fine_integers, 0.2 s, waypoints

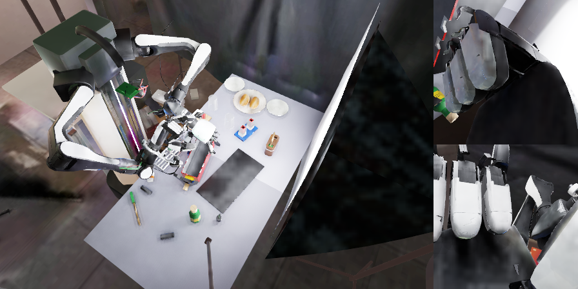R 402 -56 311, 56 79 -26, 23 -44 -87, 92, tips 27 130 74, 29 8 81, 22 74 4, 40 70 -7, 51 71 -24. L 383 24 87, 7 -57 -82, 99 14 0, 92, tips 28 -127 86, 30 -7 90, 20 -70 21, 33 -71 6, 48 -69 -7. Camera 799 -554 1161, -28 49 -83, 87 50 0
40204,-5556,31103,-18915,1439,-7488,9224,2704,12977,7365,2891,807,8108,2225,7433,446,3973,7023,-703,5127,7127,-2375,38278,2381,8724,17249,19827,-5515,9248,2829,-12650,8556,3022,-743,8981,1956,-6994,2080,3281,-7074,620,4781,-6928,-724

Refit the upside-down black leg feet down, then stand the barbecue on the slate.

40277,-5518,31018,-18895,1437,-7492,9767,2707,12962,7368,2908,867,8111,2225,7433,446,3973,7023,-703,5127,7127,-2375,38533,2470,8681,17144,19971,-5449,9843,2832,-12640,8557,3042,-806,8980,1956,-6994,2080,3282,-7074,620,4781,-6928,-724
